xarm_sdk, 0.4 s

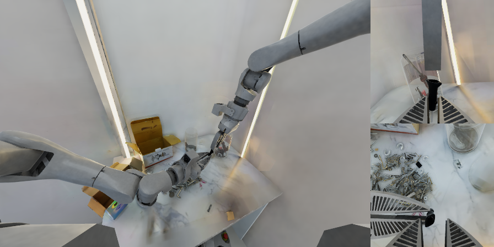R 322 -129 212, 3 27 -96, 67 -72 -19, 31. L 310 -97 154, 66 -71 -23, -75 -63 -20, 12. Base. Camera -119 24 603, 86 0 -51, 0 -100 0
right.set_servo_cartesian([322.3, -129.3, 211.5, -169.1, -11.6, 40.8])
right.set_gripper_position(219)
left.set_servo_cartesian([310.1, -96.9, 154.3, -139.1, -72.0, -89.3])
left.set_gripper_position(87)
base.move(0.0, 0.0, 0.0)

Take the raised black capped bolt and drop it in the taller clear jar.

right.set_servo_cartesian([317.9, -124.9, 210.7, -168.3, -11.9, 40.9])
right.set_gripper_position(232)
left.set_servo_cartesian([312.0, -99.1, 157.1, -136.6, -72.8, -91.6])
left.set_gripper_position(50)
base.move(-0.1, 0.0, 0.0)
